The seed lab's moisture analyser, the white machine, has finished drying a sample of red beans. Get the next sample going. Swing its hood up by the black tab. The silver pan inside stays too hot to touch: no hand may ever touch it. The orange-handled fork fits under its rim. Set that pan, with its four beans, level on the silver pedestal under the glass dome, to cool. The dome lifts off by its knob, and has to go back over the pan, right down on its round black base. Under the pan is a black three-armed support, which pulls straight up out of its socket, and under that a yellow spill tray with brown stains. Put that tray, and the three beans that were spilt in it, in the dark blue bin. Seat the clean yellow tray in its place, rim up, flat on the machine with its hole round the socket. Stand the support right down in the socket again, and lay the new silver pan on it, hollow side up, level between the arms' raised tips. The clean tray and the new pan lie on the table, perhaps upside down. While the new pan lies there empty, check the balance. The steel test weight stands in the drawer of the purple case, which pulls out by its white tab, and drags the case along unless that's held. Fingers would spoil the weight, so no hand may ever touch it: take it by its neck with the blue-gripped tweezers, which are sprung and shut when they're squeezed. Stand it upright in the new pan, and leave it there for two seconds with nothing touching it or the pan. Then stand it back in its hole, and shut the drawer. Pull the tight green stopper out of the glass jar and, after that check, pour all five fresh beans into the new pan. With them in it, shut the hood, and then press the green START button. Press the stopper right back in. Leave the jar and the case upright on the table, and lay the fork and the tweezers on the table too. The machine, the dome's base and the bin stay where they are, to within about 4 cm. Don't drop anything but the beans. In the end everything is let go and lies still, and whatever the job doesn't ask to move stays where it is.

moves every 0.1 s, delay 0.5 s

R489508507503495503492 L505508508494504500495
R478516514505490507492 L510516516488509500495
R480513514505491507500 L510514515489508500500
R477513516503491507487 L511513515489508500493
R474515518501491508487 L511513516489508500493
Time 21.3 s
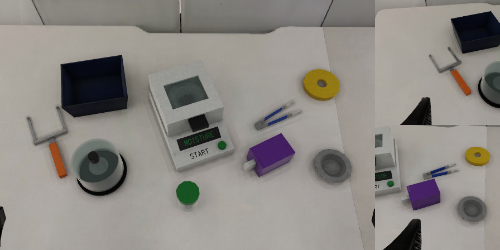C560 R566609281485557581599503516100 L424609280497554584600506500100

R471519520499490508494 L513515518487508500500
R469520521495490507488 L513516519487507500492
R469520522492491506488 L514517520486507501493
R471519521491493505494 L514516519487507501500
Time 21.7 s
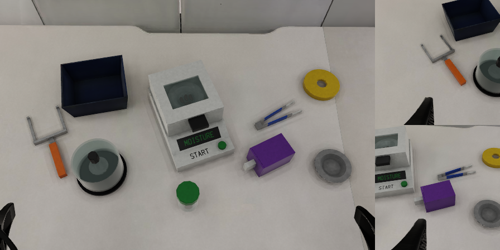C560 R561614284475554580597508525089 L425614284501563578600506493095

R471519521492494503487 L515517521487506502491
R471521521492496502487 L514516524488505502491
R471522522491497502494 L514516526488504502495
R471522522494498500487 L516518529489505502489
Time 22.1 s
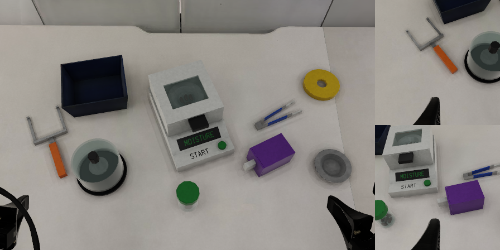C560 R550622291460557572592519535069 L429620289507576564598505483084

R471521522496499499487 L519521531489505502489
R470518524498500500494 L521523533489506501494
R479509518 L516514524494504500500
R479509518502501499487 L516515524496504500489
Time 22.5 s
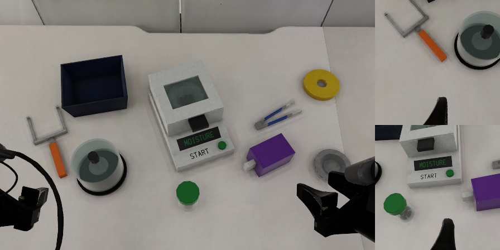C560 R541629296454563562588526539056 L433627294509586551597504477076

R476514519503501498487 L518518526496504500489
R472517523504501497494 L521522532495504500494
R482511519504502498500 L516515523497503500500
R480511519506501497487 L514513520499503499493
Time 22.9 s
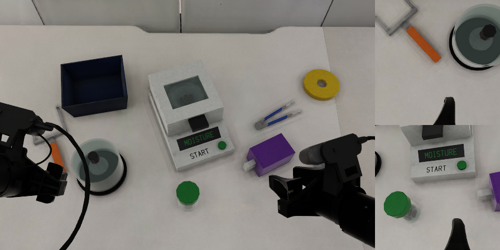C560 R531639303454570555588528539044 L438636303508593535596503471066

R476515521507501497487 L513515519499502499493
R472518523509502496494 L514517520498502500500
R471518525511503496489 L512516517
R471518525513503496489 L509513512499501500500
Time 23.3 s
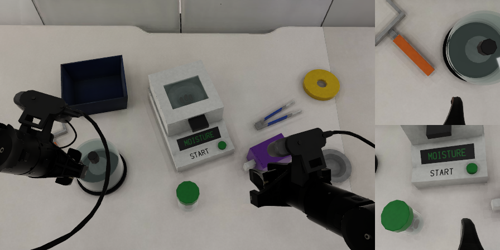C560 R524645308456571556589525538032 L443643311507596529595502468055

R475516523513503496500 L507511509499501500500
R483509517511502498500 L505507507
R486507515510502498494 L504503505
R488507514509502498494 L504500504
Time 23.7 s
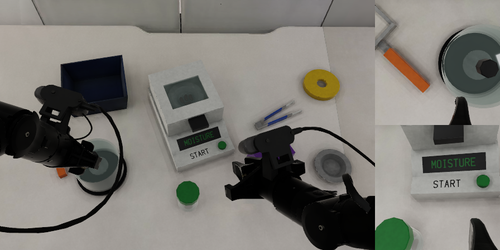C560 R517651313459570559590519539016 L445648315507596526594502466049

R488506513509502498500 L504499504
R490505512508502498500 L504499503
R492503510507502499500 L504499503
R495501507505501499500 L503499503
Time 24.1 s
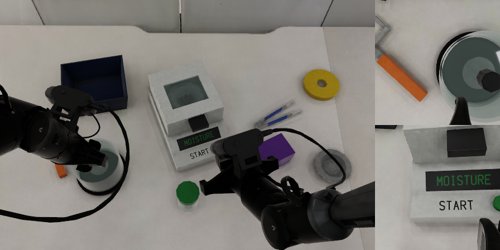C560 R509657320464564568592510538000 L447652317507597524594502465049

R497500507505501499500 L502500502
R497501508505501499500
R497501509506502499500
R497501509506502499500
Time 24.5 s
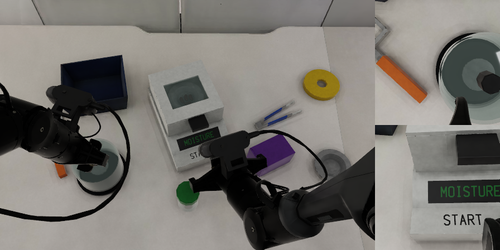C560 R505660324467560573593506537000 L447652317507597524594502465049

R497500507506502499500
R498499505504501499500
R499498503503500500500
R500498502
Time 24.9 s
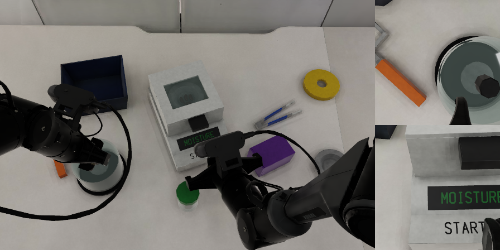C560 R505661325469558575593504536000 L447651318507597525593502465049

R500498502
R500498502
R500498502
hold
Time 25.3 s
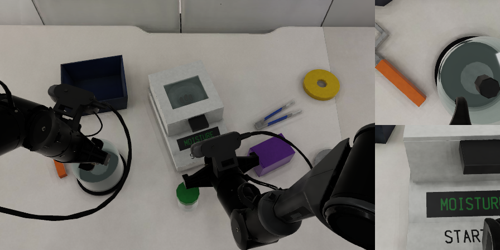C560 R504662327471555578594502534000 L448651318507597525593502465049

hold
hold
hold
hold
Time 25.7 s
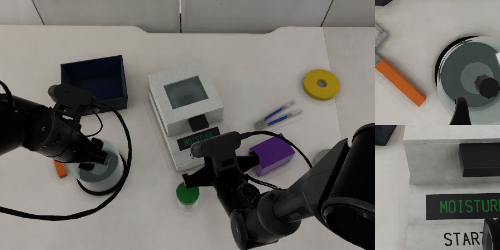C560 R504662327470554579594502534000 L448652318507597525593502465049

R497500508500500499505 L501508502
R493500515 L503516504
R491501521 L503520505500500500495
R490503522 L503520504500500500495
R491500516 L501518502499500500492
R493496511499498499500 L500517501499500500493
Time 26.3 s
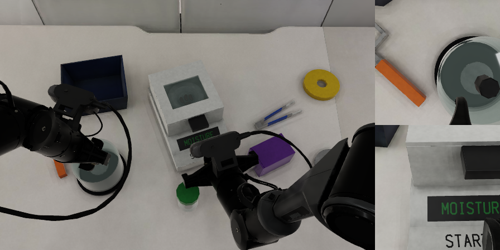C560 R503662328470553579594502535000 L448652318507597525594502465049

R495483509501498499500 L499511499499500500490
R495469510503499501500 L498507497499500500490
R492457515505499502500 L498504496499500501494
R490450521507500503500 L497503496
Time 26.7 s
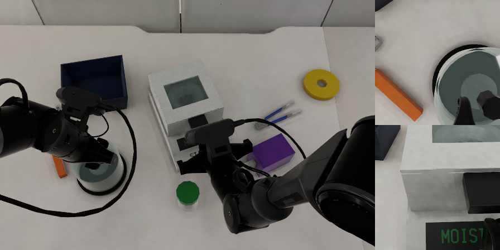C560 R501661335471552580594501534000 L449657320508596525594502465044

R491459519506500503500 L497503496
R491461521506500503500 L497502496499501501495
R490460524506500503500 L497502497499501501495
R492466521505500503500 L498501498500501501490
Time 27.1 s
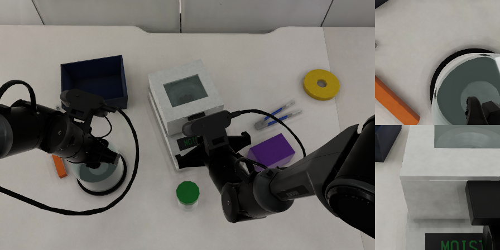C560 R500657337470553579593500536000 L450660321509596525594501466031

R491465524506501503500 L499500499500501501490
R490464527507501503500 L499500500500501500490
R491469523506500503500 L500500500500500500491
R490471526506500503500 L500500500500500500495
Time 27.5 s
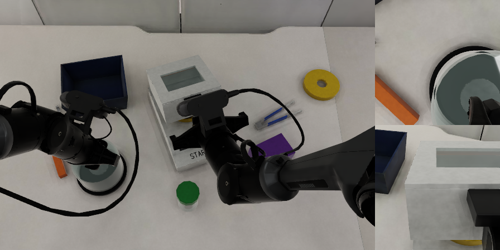C560 R497646344469548582593500536000 L450661321508597525594501466027

R488471531506500503500 L500500500500500500495
R490474527505500502500 L500500500500500500495
R489477529506500502500 L500487500500500500505
R487479534506500502500 L499474499
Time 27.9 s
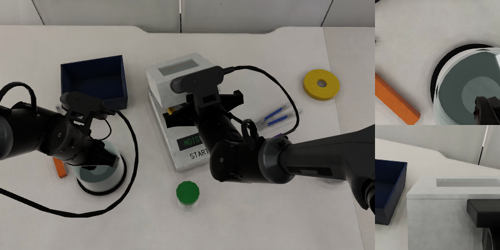C560 R495638351468543585594500535000 L449661320508597524594501465020

R489483528505499502500 L500473500
R488485530505499502500 L501469503
R486487534505499502500 L501466506
R488489528504499502500 L501471506
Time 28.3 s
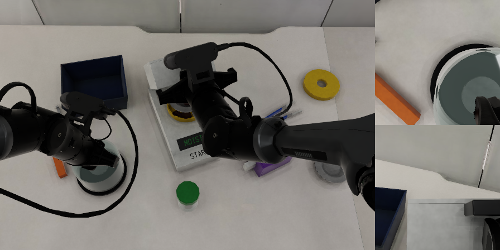C560 R491632360468538587594500535000 L449661320508597524594501465020

R487492530505499501500 L496475503502499499500
R485495534505498501500 L490477499502498499500
R488497526504498501500 L492482500502498499500
R491498519503498500500 L483485496502496499500
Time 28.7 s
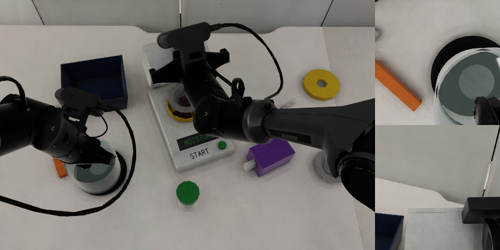C560 R488630369468533589594501534000 L449654318507597522594501465020

R492498517502499501500 L474488491502494499500
R493498512 L465492486501493499500
R495497506 L462497483501494499500
R497498502 L463499484501494499500
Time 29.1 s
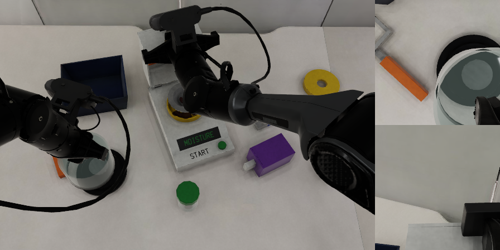C560 R484629381467527590594500534000 L446648318506597523594502466020

R497497501 L464500485501494500500
R497498500 L464500487502494500500
R498498500 L464501488502494500500
L464502488502494499500
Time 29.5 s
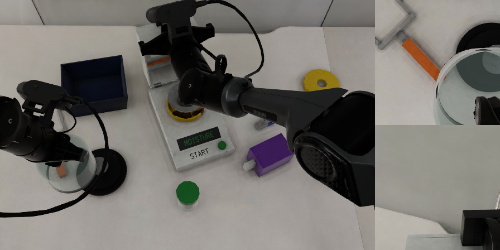C560 R483629385467525591594500534000 L437646314505597523596502472020

L463503489503494499500
L463503489503494500500
R500498500 L463505490504494501500
L463507491503494501500
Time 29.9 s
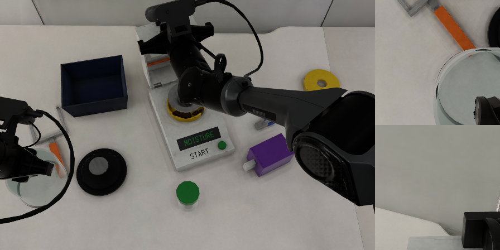C560 R482629385466525591594500535000 L422648307503597522598501481020

L471506494503495501500
R500498500 L476509496502496500500
L479512498502496500500
R500498500 L483512499502497500500
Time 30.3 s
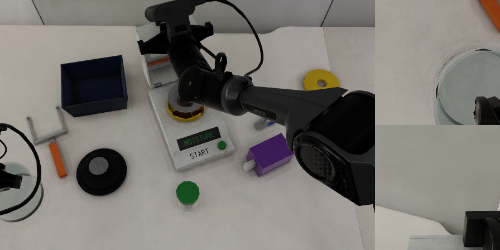C560 R482629385466526590594500535000 L410650302502597523599500488020

R500498500 L488512501
L492511502
L495511502
L496508503
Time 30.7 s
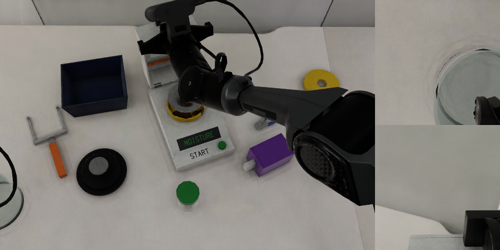C560 R482629385466526590594500535000 L401654299501597524600500493020

L497507503
L497507503
L498507503
L498507503
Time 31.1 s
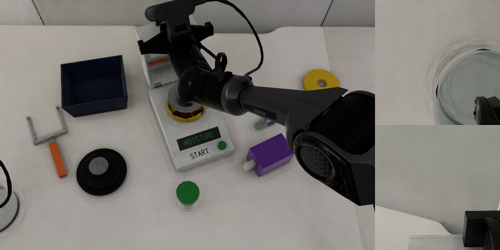C560 R482629385466526590594500535000 L398659298501597524600500494020

L498505503
L498502503
L499500503
L499500502
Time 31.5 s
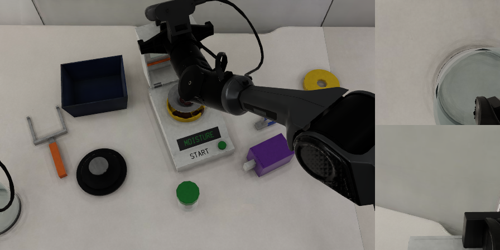C560 R482629386466526590594500535000 L398661298501597525600501494020

hold
hold
hold
hold
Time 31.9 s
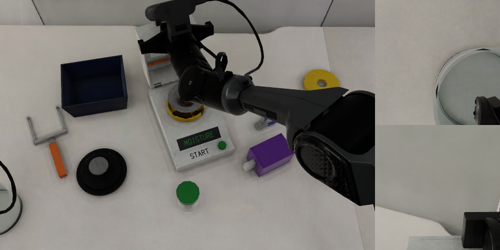C560 R482629386466526590594500535000 L398663299501597525600501494020

hold
R505493488 L500498501500499500529
R510485476 L500497501500499500529
R516485471 L500497500500499500518
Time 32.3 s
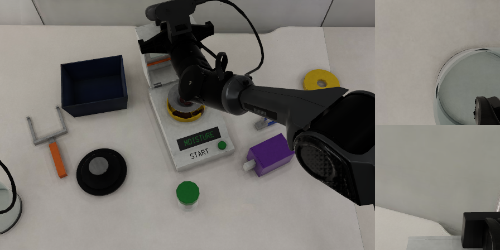C560 R482629386466526591594500535000 L398663299501597526600501495020

R517488471501501500500 L500497500
R525498476500504500500 L500497500
R532506480500505500500 L500497501
R528508485500505500500 L500497501
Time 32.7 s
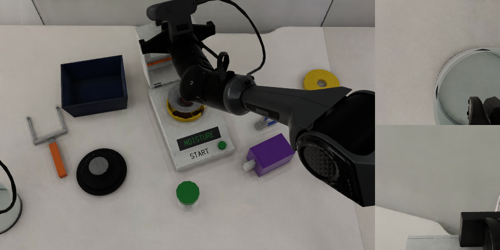C560 R484627384466526591594500535000 L398663299501597526600501495037

R530509487500505501500 L500490501
R535509488501506501500 L500483501
R540510487501507501500 L501479500
R531507490501505500500 L501484499
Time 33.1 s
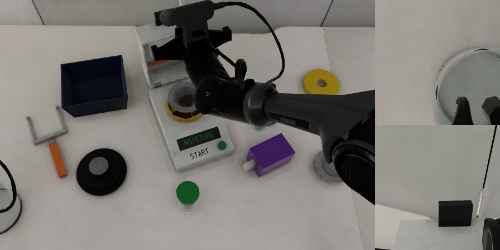C560 R493623375470526592595500531000 L398663299500597526600501497047

R530507490501505500500 L504487501498499499500
R533508489500505500500 L506488503498498499500
R539510487500506501500 L507487506498496499500
R530508490500505501500 L506490504499497499500
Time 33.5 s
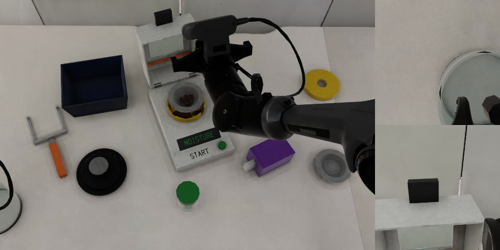C560 R502626371475526593597500526000 L397659300499596527600502496047

R530508489501505501500 L509494508499496499500
R534509488501505500500 L513496512498495499500
R539510486501506500500 L515497516498493499500
R530508489501504500500 L510498511498494499500
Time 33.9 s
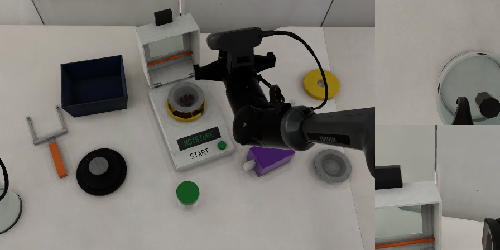C560 R513628367481526595598499520000 L398654300499597526600502498047

R529507489501504501500 L514502517497491499500
R532508488500505501500 L521506524495489498500
R530508489500505501500 L520506524496488498500
R523507491500504500500 L521508526496487498500
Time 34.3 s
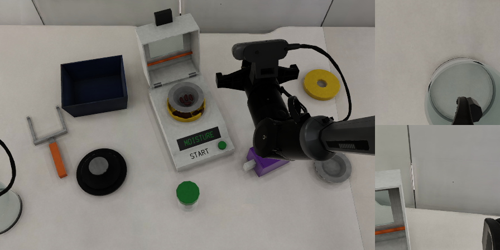C560 R525630364488526596599500513000 L401652303499597524600501503047

R517505492 L523510528496487498500
R515505492501502500500 L525511531495486498500
R510504494 L524513531495485499500
R505503496 L522514528495486499500
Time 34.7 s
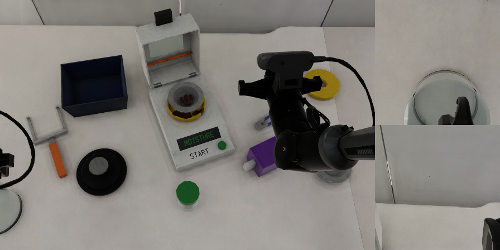C560 R537633360495526596600500505000 L407652311497598520599500514047

R501503497 L519514523496488499500
R500503498 L514515517496491499500
R500503498 L510515512497493499500
R500503499 L507514509497495500500
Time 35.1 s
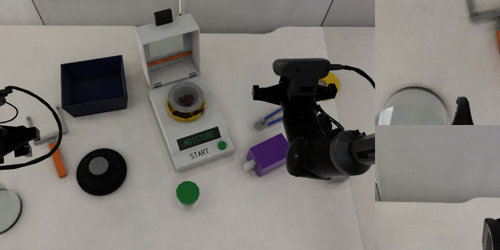C560 R543633358498525597600500502000 L415655321496599515596500528047

R500502499 L506513507498496500500
L504510506
L503509504
L502509504
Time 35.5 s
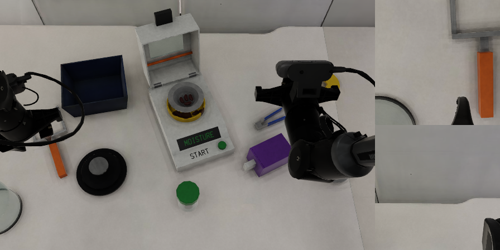C560 R543633358498524597600500502000 L420660328495599511592500540047

L501510504
L501511504
L501509503
L501507503
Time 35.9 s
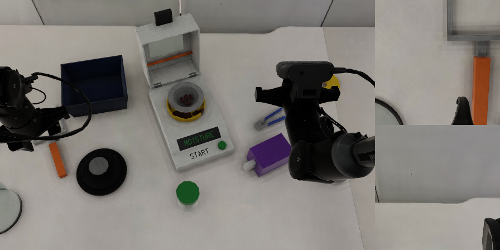C560 R543633358498524597600500502000 L421663329495599509590501544047

L501504502
L501503501
L501502501
L501502501
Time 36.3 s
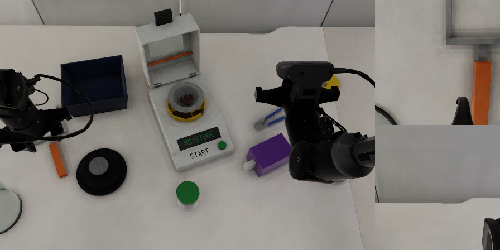C560 R543634358498524597600500502000 L421665330495599509590501544047

L501502501
hold
hold
hold
hold
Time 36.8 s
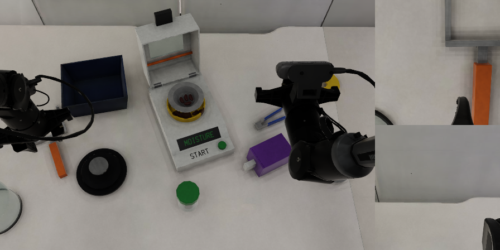C560 R543634358498524597600500502000 L421666331494599509590501543047

L500511500499500500500
L500521500
L499526500499500500493
L499526500499501500493
L499524499499501500491
L499522498499500500494
